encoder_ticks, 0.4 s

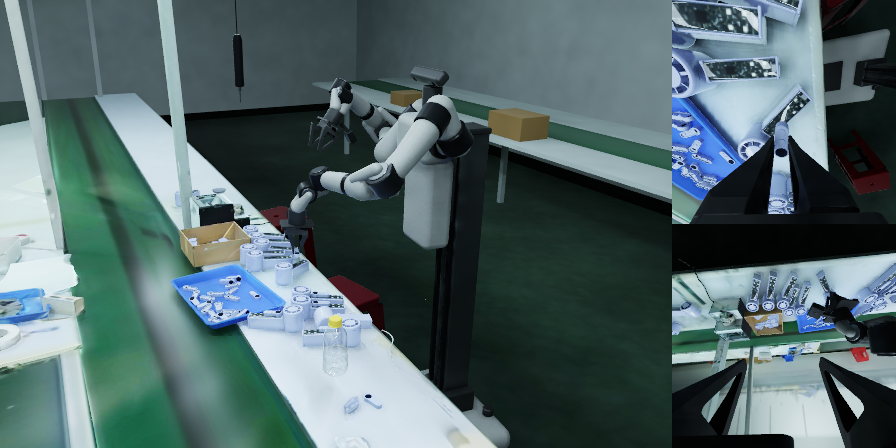R joints 52 82 116 -135 26 -68 -92, 278 -249 370, 58 5 -82, -2 100 4, 89. L joints -51 13 -75 -98 -22 66 -69, 411 -47 92, 4 -1 -100, -99 16 -4, 17. Camera 902 1708 841, -31 -89 -34, -94 33 0
2637,2978,3371,513,2343,1275,1006,89,1464,2198,1197,928,1795,2799,1260,17

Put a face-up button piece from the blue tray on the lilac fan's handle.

2637,2978,3371,513,2343,1275,1006,89,1480,2179,1189,939,1787,2813,1275,12
